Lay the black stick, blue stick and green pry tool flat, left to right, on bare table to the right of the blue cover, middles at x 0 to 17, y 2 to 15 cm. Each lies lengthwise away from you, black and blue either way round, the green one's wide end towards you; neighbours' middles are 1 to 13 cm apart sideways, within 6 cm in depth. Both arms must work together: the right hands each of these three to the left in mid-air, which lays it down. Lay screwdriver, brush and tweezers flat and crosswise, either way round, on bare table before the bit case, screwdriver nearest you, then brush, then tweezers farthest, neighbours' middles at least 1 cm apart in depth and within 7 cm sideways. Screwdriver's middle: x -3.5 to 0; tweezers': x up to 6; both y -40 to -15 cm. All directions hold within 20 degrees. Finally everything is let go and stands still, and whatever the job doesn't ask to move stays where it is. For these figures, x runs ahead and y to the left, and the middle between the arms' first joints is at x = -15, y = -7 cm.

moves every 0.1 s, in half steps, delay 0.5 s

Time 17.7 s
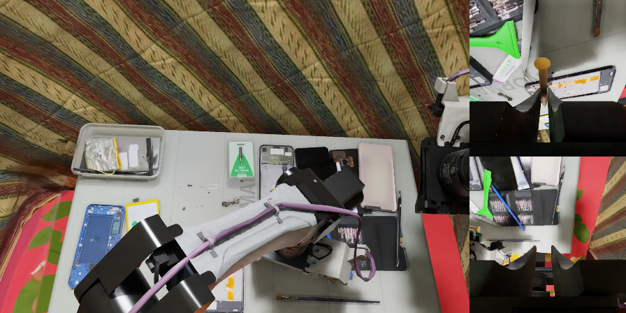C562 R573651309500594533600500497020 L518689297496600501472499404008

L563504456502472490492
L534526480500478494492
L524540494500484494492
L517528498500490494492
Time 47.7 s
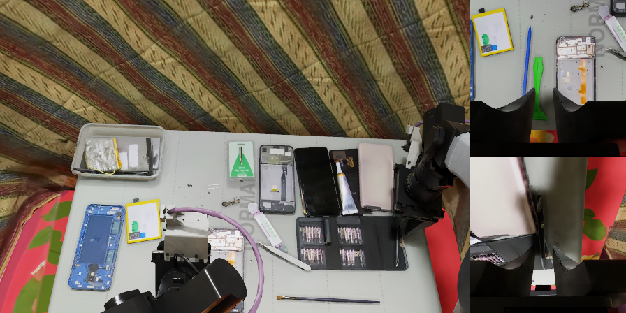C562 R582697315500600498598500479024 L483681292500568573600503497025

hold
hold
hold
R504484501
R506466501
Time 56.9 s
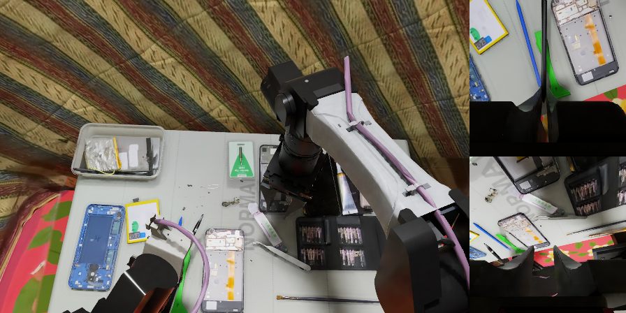C562 R521675313498599489596499471032 L471685282520576562595501469005

R511522474507372504500 L488522497499494504496
R509520480505390505500 L490518498
R508518485501408504500 L488518497
R505522497501436504500 L489518495
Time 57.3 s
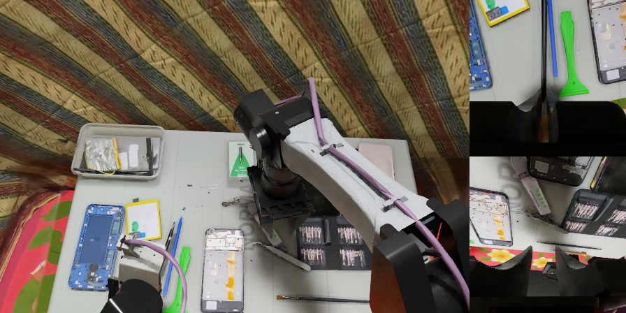C562 R523681306504600493594499535032 L467693281514574566598500479005

R500526502501458504500 L489518495
R498528501500476502500 L492514498
R496528501500486502500 L496508499
R493520502500492502500 L498504500
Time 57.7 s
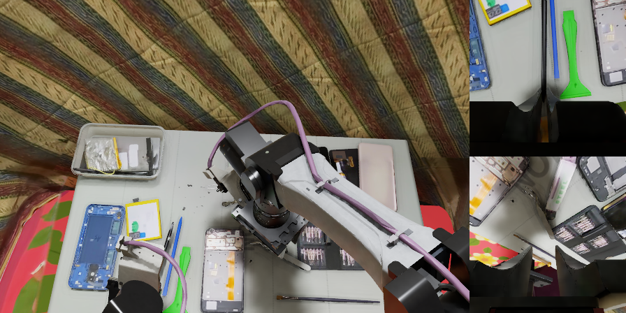C562 R525684301503600498560499580032 L467693281514573567598500480005

R496514501
R495510503
R496510501
R495510503
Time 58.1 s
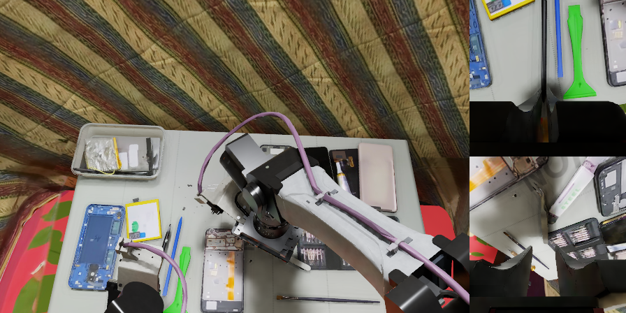C562 R526687301503600500547499588032 L465695281512574566598501481005

R496510501
R496510501
R498510500
R499508498
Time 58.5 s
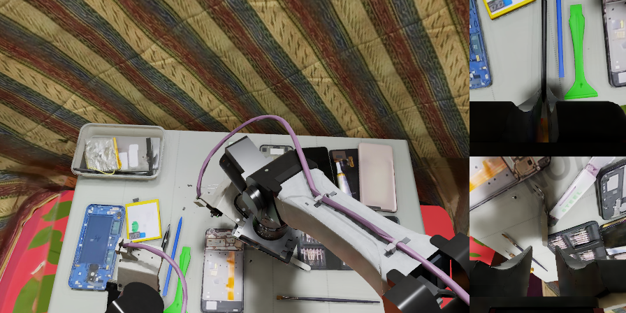C562 R526688301503600500546499589032 L465695281511574566598502481005

R499508498
R500508498
R499506498
R499504498
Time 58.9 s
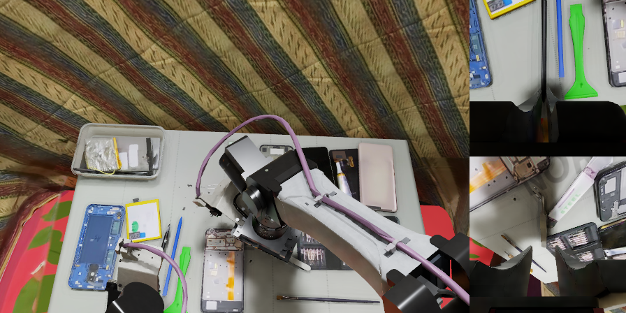C562 R525688302502600501545498589032 L465695281511574566598502481005

hold
hold
R501504496498502501491 L500500500500502500514
R501506494498502501491 L500500500500502500514
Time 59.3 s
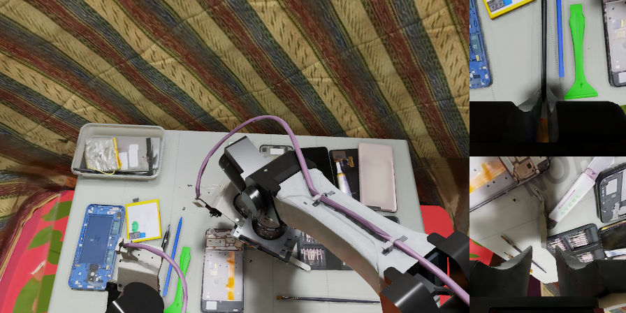C562 R525689302503600500545499590032 L465695281511574566598502481005

R503516495498502501495 L505482505500502500511
R506526493 L510464509
R505534495 L514432512
R505538495 L515400514505500495500
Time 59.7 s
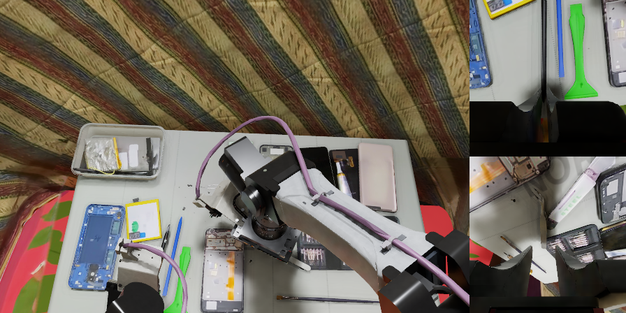C562 R525689302503600500545499590028 L465695280511574566598502481007

R505532497 L516402517508500494500
R505524497 L513422514508500494500
R502512499 L506452510
R502506500 L504466507
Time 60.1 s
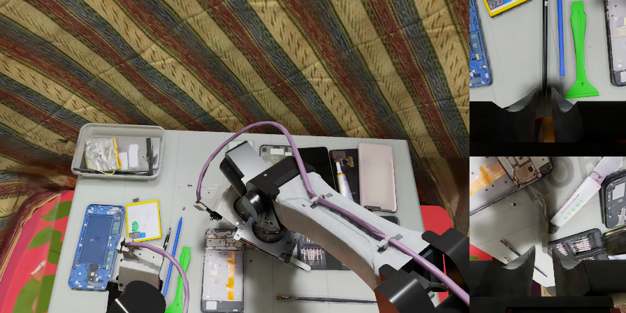C562 R525693301502600500545499590023 L465694280509576564598504481018

R502504500 L504472507
R502504500 L504472507
R502504500 L504472507
R502504500 L504472507505500497500
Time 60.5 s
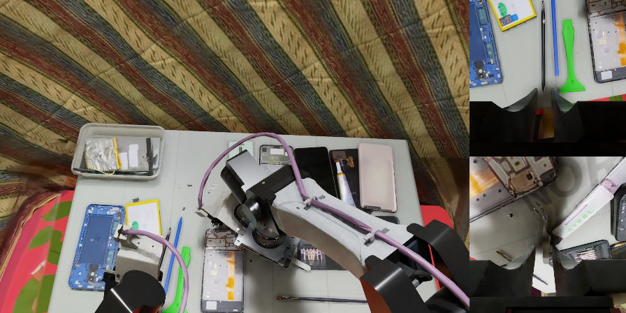C562 R526697300502600499545500590023 L466684281511575565598503480018

R502504500 L504476507
R502504500 L501488504
L500494502
hold
hold
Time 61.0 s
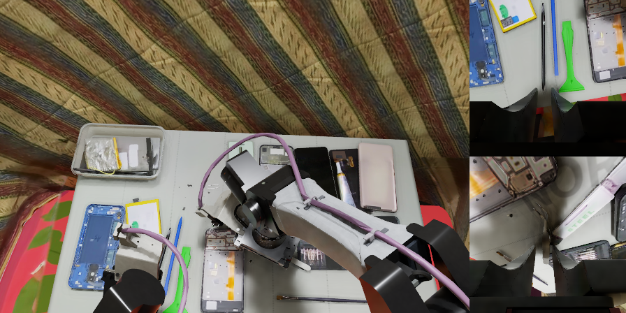C562 R526697300502600499545500590023 L467682282511575566598502480018

hold
hold
hold
R500504498500502500477
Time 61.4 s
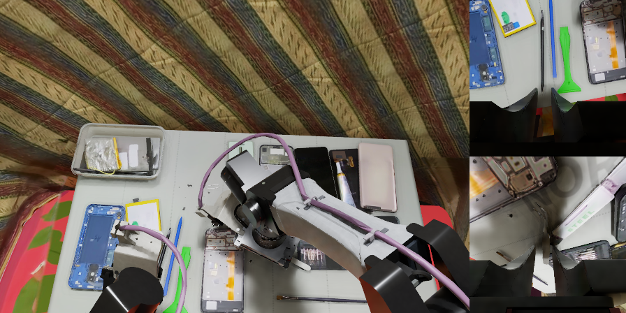C562 R526697300502600499545500590023 L467680282512574566598502481018

R500504498500502500477
R500504494498502501491
R500502494496502501492
R500502494496502501492
R497484495
R495468497
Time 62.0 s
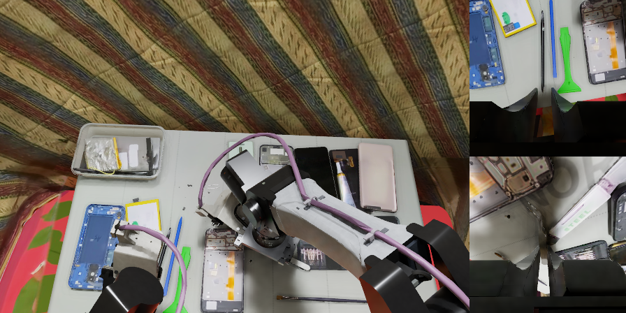C562 R526697301502600500545498590009 L467680282512574566598502481018

R495440497498500501492
R494414507
R523420498511478507492
R554430481516456510492
R589456459513436507492
R606482451509424504492
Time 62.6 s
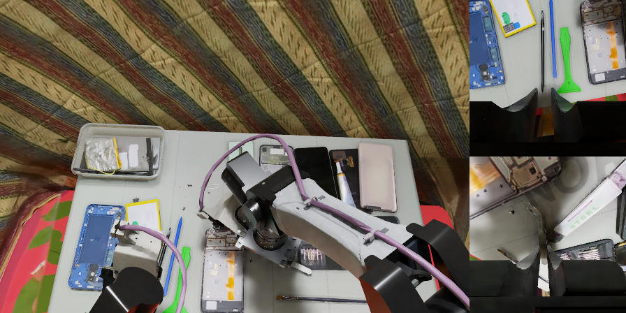C562 R527696298504600494545503589009 L467680282512574566598502481018

R580518469508438502492
R545540493510452502492
R519540507508470502492
R512528503504484499492
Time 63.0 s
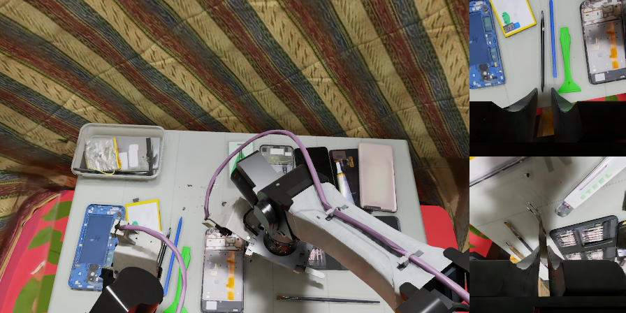C562 R534688292503600496532503595009 L467680282512574566598502481018

R506510508504492499492
R506500508
R504494507
R504494507
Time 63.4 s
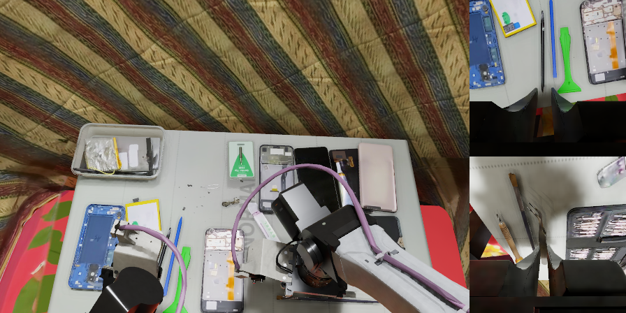C562 R544696287501600497507502600009 L467680282512574566598502481018

R504494507
R504494507
R504494507
R504494507
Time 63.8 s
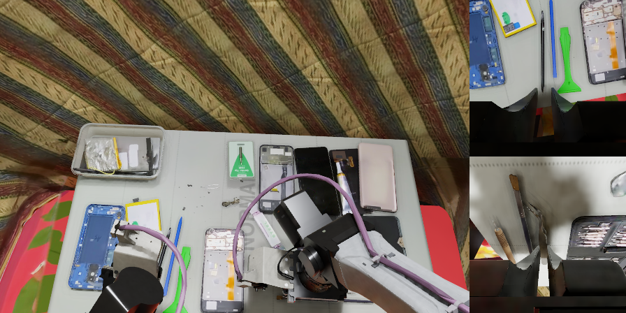C562 R544698287501600498505502600009 L467680282512574566598502481018

R504494507502496499517
R504494507502496499517
R504494509504496499513
R506494510
R506494510
R506496510
R502484515
R499474520
R496442524
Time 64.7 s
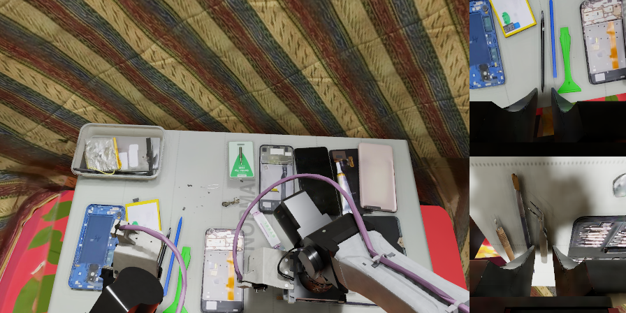C562 R544698287501600497504503600024 L467680282512574566598502481018

R495412528506498500500
R492394531510500501500
R492384531515500504500
R493396529515500504500
R495412526515500504500
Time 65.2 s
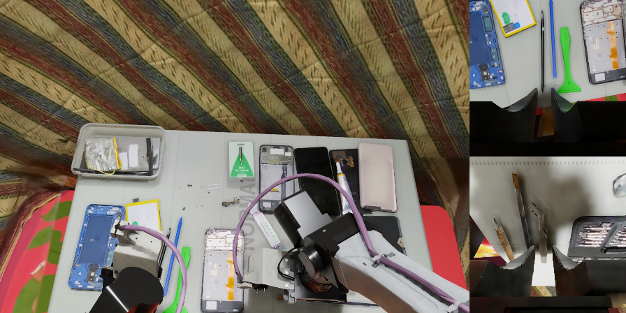C562 R545696286502600495503505600024 L467680282512574566598502481018

R496440522514500503500
R499456518512500503500
R500466515512500503500
R500468515512500503500
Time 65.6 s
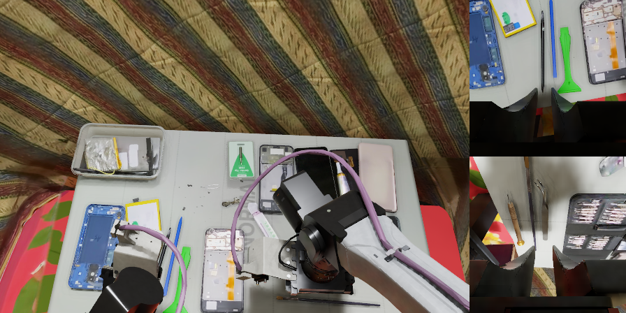C562 R544682288503600494503506600024 L467680282512574566598502481018

R500468515512500503500
R500468515512500503500
R501474513510500501500
R502484507506500500500
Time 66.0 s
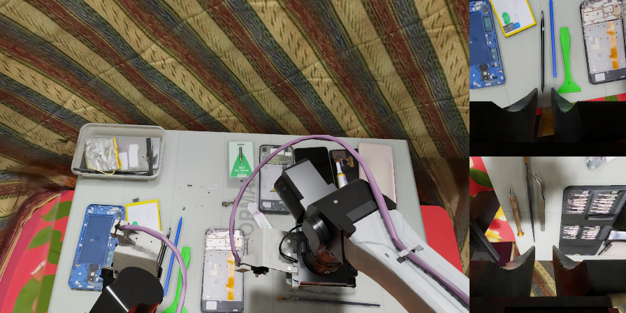C562 R544679289502600495503505600024 L467680282512574566598502481018

R503494503
hold
hold
hold
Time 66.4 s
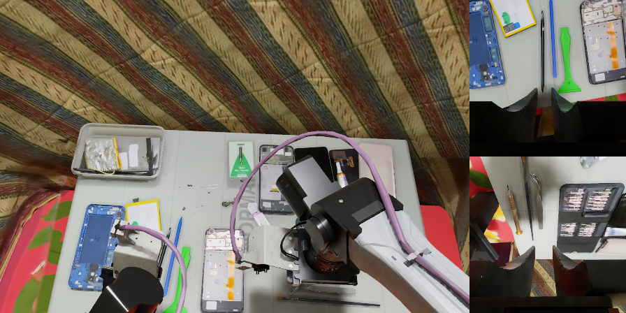C562 R543675290501600499503501600024 L467680282512574566598502481018

hold
hold
hold
hold
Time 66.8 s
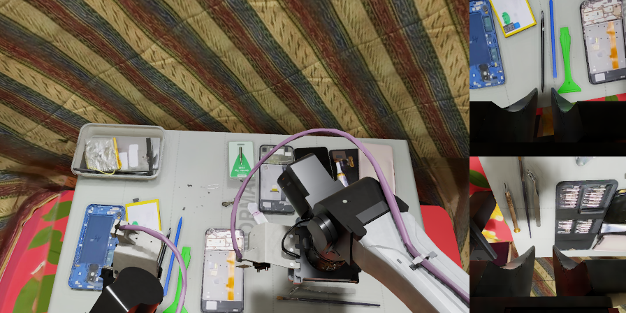C562 R544675291501600500503500600024 L467680282512574566598502481018

hold
hold
hold
hold
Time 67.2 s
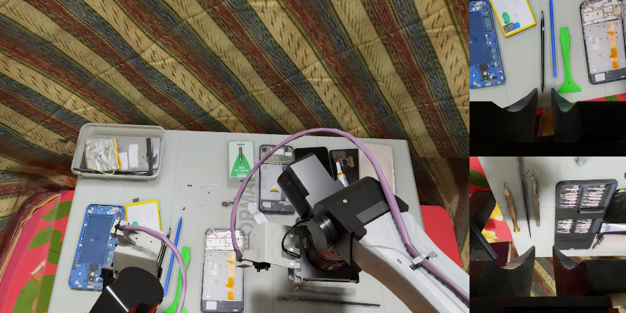C562 R544675291501600500503500600024 L467680282512574566598502481018

hold
hold
hold
hold
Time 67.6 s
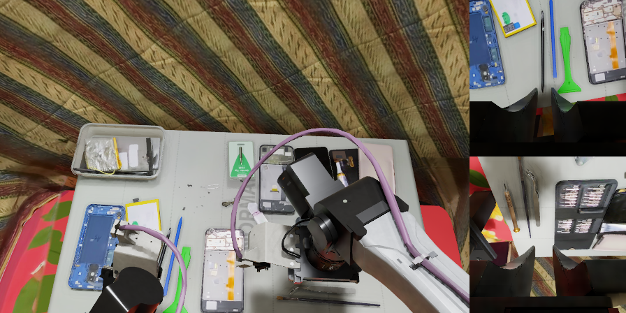C562 R544675291501600500503500600024 L467680282512574566598502481018

done
